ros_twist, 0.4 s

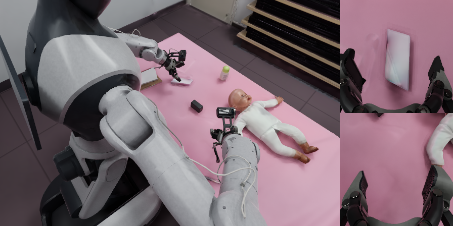R 363 -285 169, 47 57 -67, 78 -63 1, 90. L 519 178 82, 58 -46 -67, -70 -70 -12, 104. Camera -83 -490 900, 36 47 -81, 79 -61 0

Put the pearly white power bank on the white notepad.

right_twist: {linear: {x: -0.001, y: 0.000, z: -0.001}, angular: {x: 0.00, y: 0.00, z: 0.00}}
right_gripper: {position: 0.090}
left_twist: {linear: {x: 0.026, y: -0.027, z: 0.001}, angular: {x: 0.01, y: 0.02, z: -0.11}}
left_gripper: {position: 0.103}
